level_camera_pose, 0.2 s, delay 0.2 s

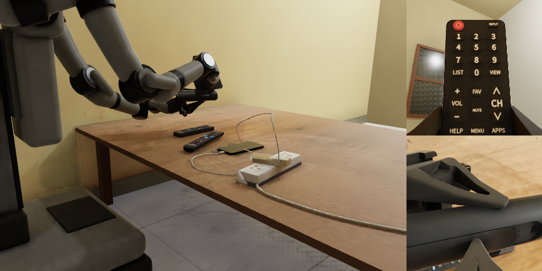R -12 169 1329, -31 53 79, 89 -13 43, 0. L -12 188 1364, 94 -34 2, -31 -84 44, 45. Camera 341, 0 25 97, 100 0 0
R497542582469553579589487543000 L497547591594466502469416544045

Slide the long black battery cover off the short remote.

R492545581466553578589491546000 L498546591594465501469416544000
